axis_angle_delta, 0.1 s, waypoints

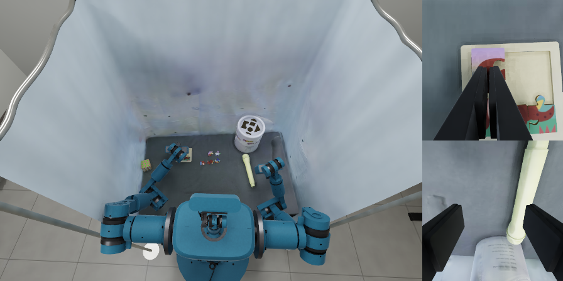R 417 -300 123, 26 5 -96, -19 98 0, 54. L 579 253 37, 40 0 -92, 3 -100 1, 2. Camera -124 6 1382, 51 2 -86, 4 -100 0

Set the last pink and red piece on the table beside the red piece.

right position: -0.1 0.0 0.0; rotation: 0.18 -0.06 0.98 0.8; gripper: 5.4
left position: -0.8 -5.0 1.0; rotation: 0.00 -0.01 -1.00 6.3; gripper: 0.0
